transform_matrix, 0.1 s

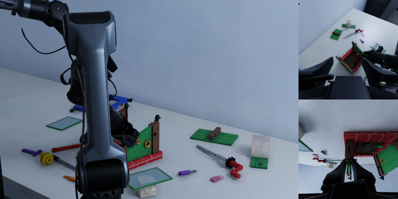R 299 -98 79, 63 -11 -77, 16 99 0, 19. L 358 26 242, 37 -56 -74, -83 -55 0, 87. Camera -577 -894 577, 73 61 -31, 64 -77 0
right matrix: -0.758 0.162 0.631 0.299 0.123 0.987 -0.105 -0.098 -0.640 -0.002 -0.768 0.079; gripper: 0.019
left matrix: 0.409 -0.832 0.375 0.358 -0.613 -0.555 -0.563 0.026 0.676 0.001 -0.737 0.242; gripper: 0.087

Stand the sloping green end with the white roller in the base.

right matrix: -0.746 0.182 0.641 0.285 0.157 0.983 -0.096 -0.096 -0.648 0.029 -0.761 0.111
left matrix: 0.409 -0.832 0.375 0.358 -0.613 -0.555 -0.563 0.026 0.676 0.000 -0.736 0.243
